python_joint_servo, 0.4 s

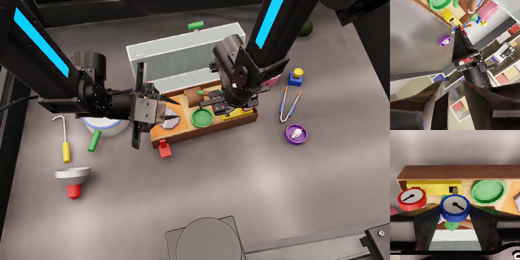R joints 16 151 71 9 3 13, 407 -142 95, 31 3 -95, -5 100 2, 38. L joints -14 148 71 12 60 104, 370 2 192, -1 -90 -44, 76 -30 58, 24. Camera 32 38 713, 47 -11 -88, -24 -97 0
right.servo_j([0.276, 2.640, 1.235, 0.157, 0.047, 0.232])
right.gripper.move(0.038)
left.servo_j([-0.249, 2.588, 1.246, 0.209, 1.055, 1.811])
left.gripper.move(0.024)

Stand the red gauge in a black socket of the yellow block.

right.servo_j([0.273, 2.655, 1.255, 0.152, 0.049, 0.228])
right.gripper.move(0.000)
